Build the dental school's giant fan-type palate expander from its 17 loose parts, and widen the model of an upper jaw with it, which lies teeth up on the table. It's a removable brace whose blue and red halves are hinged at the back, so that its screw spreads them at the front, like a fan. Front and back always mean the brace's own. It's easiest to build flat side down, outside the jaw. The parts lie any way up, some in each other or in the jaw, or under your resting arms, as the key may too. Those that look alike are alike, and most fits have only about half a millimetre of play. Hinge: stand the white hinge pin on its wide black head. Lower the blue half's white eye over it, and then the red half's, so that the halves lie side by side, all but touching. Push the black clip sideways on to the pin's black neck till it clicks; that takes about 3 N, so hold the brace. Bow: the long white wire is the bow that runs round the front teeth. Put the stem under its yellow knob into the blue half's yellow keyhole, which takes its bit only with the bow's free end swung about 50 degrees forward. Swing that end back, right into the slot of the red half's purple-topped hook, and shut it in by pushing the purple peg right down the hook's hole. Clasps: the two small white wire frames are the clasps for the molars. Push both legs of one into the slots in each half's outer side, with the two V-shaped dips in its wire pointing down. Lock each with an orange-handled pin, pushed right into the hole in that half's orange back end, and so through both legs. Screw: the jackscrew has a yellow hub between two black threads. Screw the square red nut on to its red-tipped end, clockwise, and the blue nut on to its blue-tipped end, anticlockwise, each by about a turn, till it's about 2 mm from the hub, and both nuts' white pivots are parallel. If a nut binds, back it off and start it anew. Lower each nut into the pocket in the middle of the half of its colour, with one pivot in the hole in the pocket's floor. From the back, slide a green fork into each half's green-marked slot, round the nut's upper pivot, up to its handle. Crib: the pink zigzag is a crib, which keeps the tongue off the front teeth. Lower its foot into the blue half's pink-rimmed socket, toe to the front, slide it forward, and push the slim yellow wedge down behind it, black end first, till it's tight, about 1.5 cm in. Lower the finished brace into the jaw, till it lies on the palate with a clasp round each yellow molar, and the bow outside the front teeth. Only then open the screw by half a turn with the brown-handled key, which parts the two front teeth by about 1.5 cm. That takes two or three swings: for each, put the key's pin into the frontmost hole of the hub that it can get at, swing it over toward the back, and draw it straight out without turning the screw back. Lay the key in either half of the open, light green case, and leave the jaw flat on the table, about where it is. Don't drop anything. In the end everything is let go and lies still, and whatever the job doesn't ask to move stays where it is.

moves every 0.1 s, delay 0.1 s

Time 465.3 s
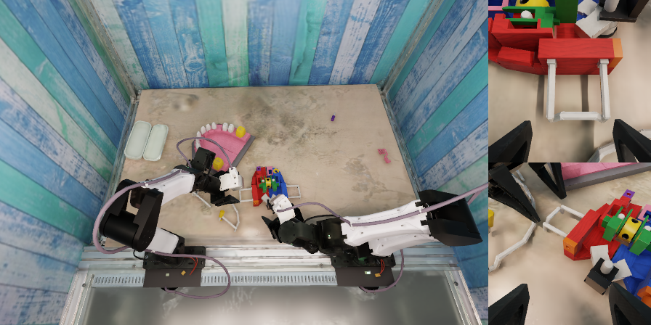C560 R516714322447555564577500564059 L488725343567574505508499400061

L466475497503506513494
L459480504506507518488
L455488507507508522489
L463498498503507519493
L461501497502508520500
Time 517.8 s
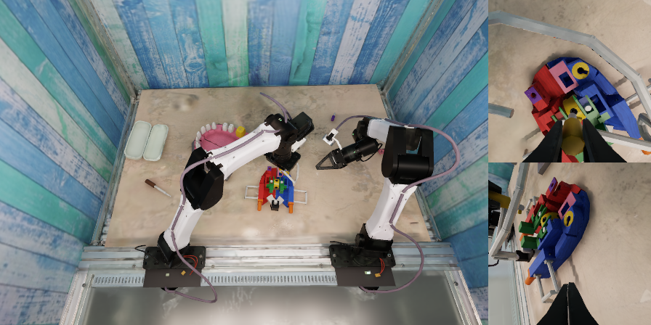C560 R559717365415550483536579550000 L529709362512598514578499437015

L525504516509504494490
L520504513508503495490
L515505510507503496490
L512508508506502497490
L509511506505502499490
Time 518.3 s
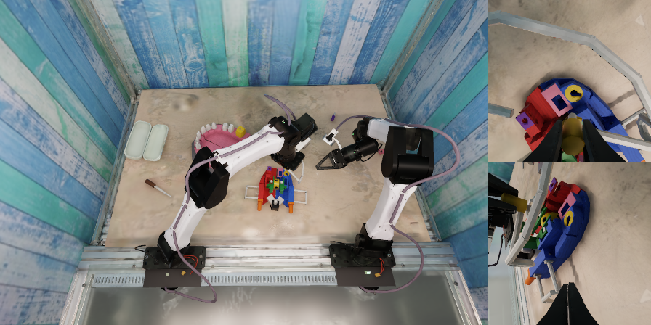C560 R559717365415550483536579550000 L533711365516597517577498436015

L507514504504502500490
L506516503503502501490
L506516503503502501490
L506514503503502501490
L506511503504502500490
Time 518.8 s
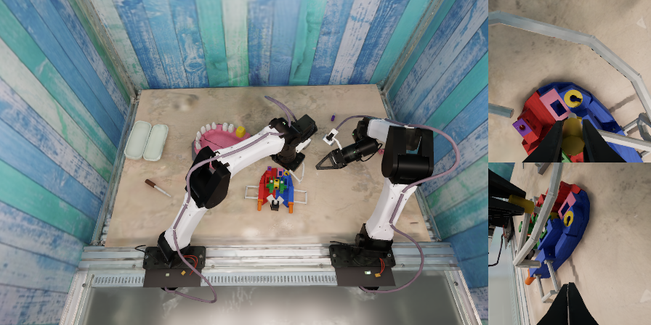C560 R559717365415550483536579550000 L533713365516597517577498436015

L506509503504502500490
L506508503504502500490
L506507503504502500490
L505506503504502500490
L503505503
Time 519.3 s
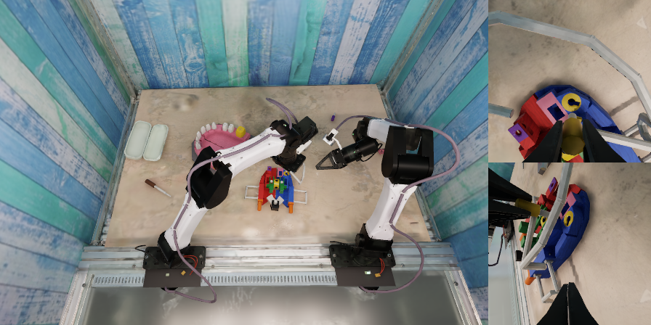C560 R559717365415550483536579550000 L534715365516597518576499435015

L501503503
L500501503
hold
hold
hold
